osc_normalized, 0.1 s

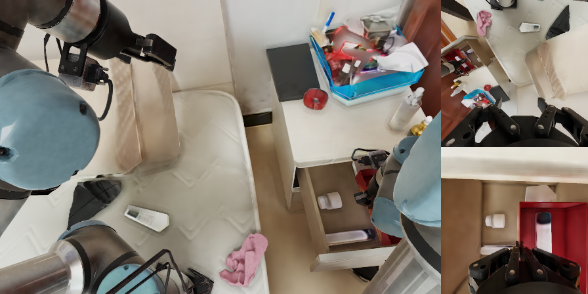R 431 -183 -93, 0 0 -100, 45 -89 0, 3. L 374 316 414, 47 1 -88, 0 100 1, 87. Camera 66 5 752, 43 31 -85, 35 -92 -16

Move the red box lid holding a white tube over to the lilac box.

[0.002, -0.003, -0.005, -0.002, 0.001, -0.007, 0.99, 0.000, 0.000, 0.000, 0.000, 0.000, 0.000, -0.99]
